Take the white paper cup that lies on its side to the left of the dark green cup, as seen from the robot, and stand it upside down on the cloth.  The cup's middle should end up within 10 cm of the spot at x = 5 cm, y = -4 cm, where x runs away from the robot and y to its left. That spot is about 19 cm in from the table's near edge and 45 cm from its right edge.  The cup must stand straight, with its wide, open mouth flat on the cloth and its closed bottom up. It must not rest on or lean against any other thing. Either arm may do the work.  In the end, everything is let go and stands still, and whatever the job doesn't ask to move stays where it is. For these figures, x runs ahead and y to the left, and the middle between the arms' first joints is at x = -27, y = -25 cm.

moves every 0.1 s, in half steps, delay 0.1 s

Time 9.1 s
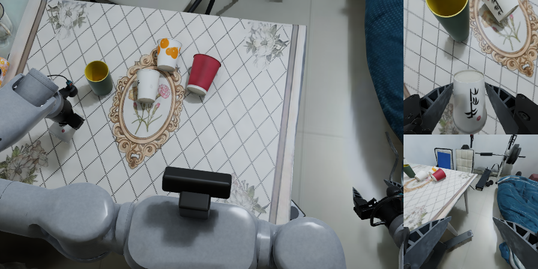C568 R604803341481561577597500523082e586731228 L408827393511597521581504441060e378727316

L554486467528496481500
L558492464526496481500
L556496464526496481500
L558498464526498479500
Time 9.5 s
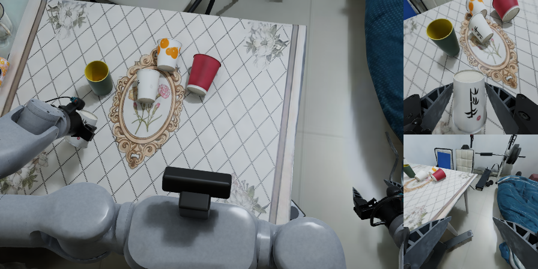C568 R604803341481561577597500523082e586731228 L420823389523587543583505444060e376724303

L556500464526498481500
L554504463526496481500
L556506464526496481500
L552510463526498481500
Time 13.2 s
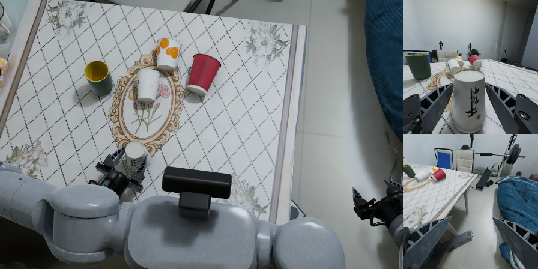C568 R604803341481561577597500523082e586731228 L455833374546510588589500454060e389756324

L500502500500500500523
L500502500500500500523
L502500500500500498514
hold
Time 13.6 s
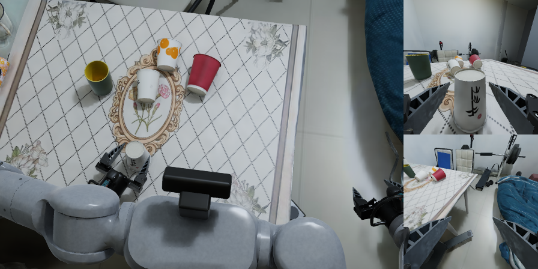C568 R604803341481561577597500523082e586731228 L454833374546510588589500454081e389756324

hold
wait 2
L495484487
L489470475
L476456461
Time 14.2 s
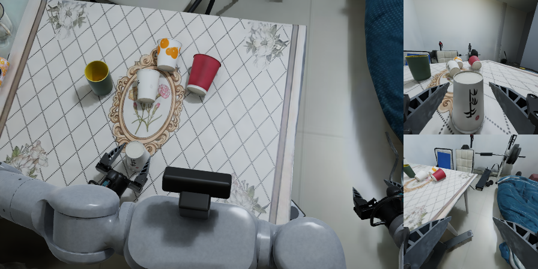C568 R604803341481561577597500523082e586731228 L454831372547509588588499453082e388754323

L471444453
L469444452
L471448455
L483470474
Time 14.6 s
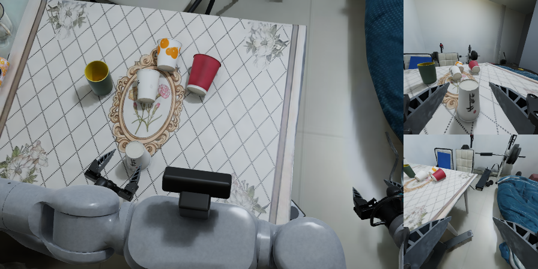C568 R604803341481561577597500523082e586731228 L450819363547509588588499453082e382746317

L491492491
hold
hold
hold
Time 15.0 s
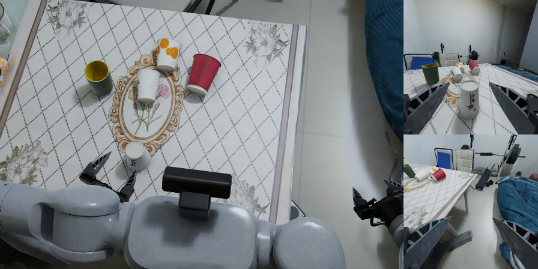C568 R604803341481561577597500523082e586731228 L448817361546510588589499454082e380742315

hold
hold
hold
hold
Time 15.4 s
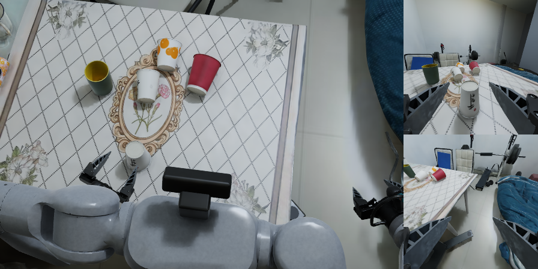C568 R604803341481561577597500523082e586731228 L448817361546510588589499454082e380742315

hold
hold
hold
hold
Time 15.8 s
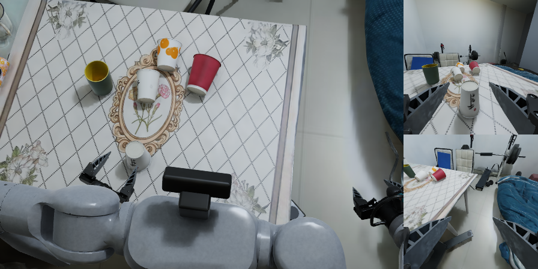C568 R604803341481561577597500523082e586731228 L448817361546510588589499454082e380742315

hold
hold
hold
hold
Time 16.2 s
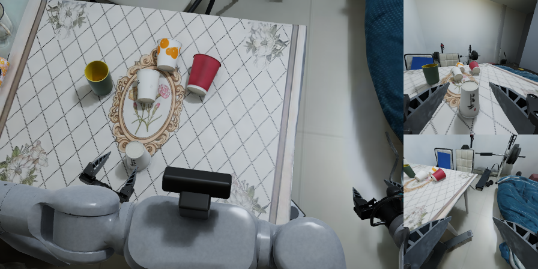C568 R604803341481561577597500523082e586731228 L448817361546510588589499454082e380742315

done
